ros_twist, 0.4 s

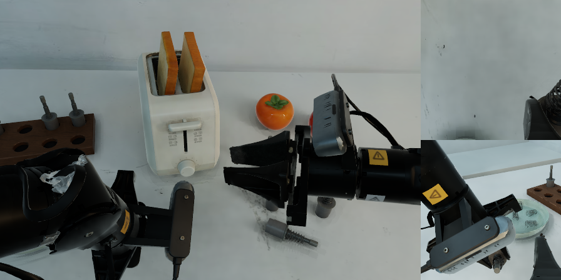R 302 -13 206, 24 95 -17, 96 -26 -6, 29. L 278 126 81, 40 -2 -92, -92 7 -40, 25. Camera 19 29 507, 73 -2 -68, -1 -100 2

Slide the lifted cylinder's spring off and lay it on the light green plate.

right_twist: {linear: {x: 0.000, y: 0.049, z: -0.015}, angular: {x: -0.01, y: -0.01, z: 0.15}}
right_gripper: {position: 0.030}
left_twist: {linear: {x: 0.001, y: 0.002, z: 0.002}, angular: {x: -0.53, y: -0.08, z: 0.41}}
left_gripper: {position: 0.000}
